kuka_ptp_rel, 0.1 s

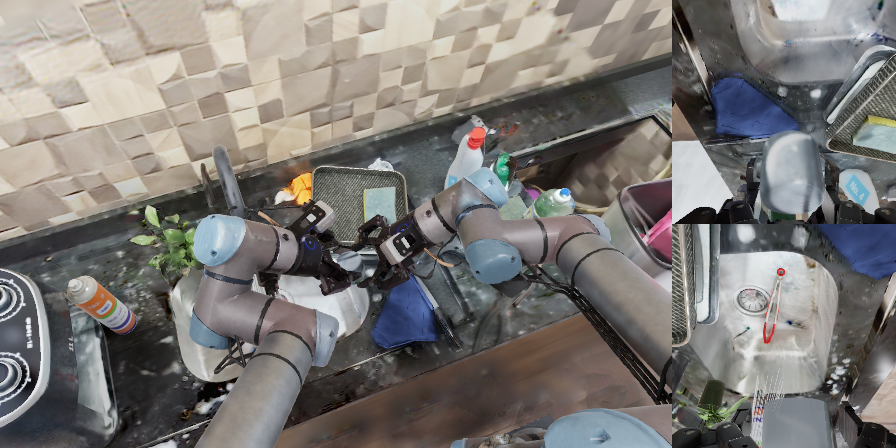R joints 75 -91 124 -111 -42 -106, 457 -88 196, 7 75 -66, -100 8 -2, 72. L joints 52 -80 114 -153 -124 47, 457 -74 233, -3 -70 -71, 100 -6 2, 52. Camera 116 80 1025, 47 -17 -86, -34 -94 0

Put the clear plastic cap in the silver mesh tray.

R: PTP_REL {A1 -0.14, A2 -0.10, A3 -0.03, A4 0.17, A5 -0.06, A6 -0.05}
R: GRIP(30.3)
L: GRIP(11.7)
